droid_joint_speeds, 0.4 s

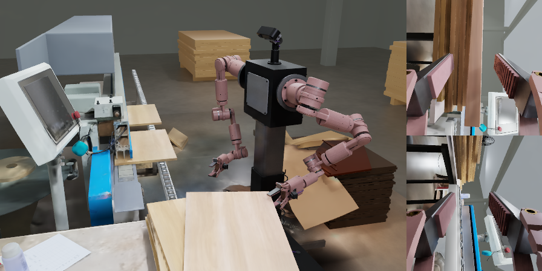R joints -91 101 22 -29 -144 75 69, 259 -61 43, 70 71 12, -9 -8 99, 44. L joints -22 -107 128 -104 -32 -69 -42, 203 461 129, 94 33 -6, 5 2 100, 53. Camera 935 1679 923, -32 -88 -34, -94 34 0

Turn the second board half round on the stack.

[-0.02, -0.04, 0.00, -0.11, 0.01, -0.06, -0.04, 0.45, -0.18, 0.01, -0.11, 0.05, -0.07, 0.02, -0.02, 0.45]
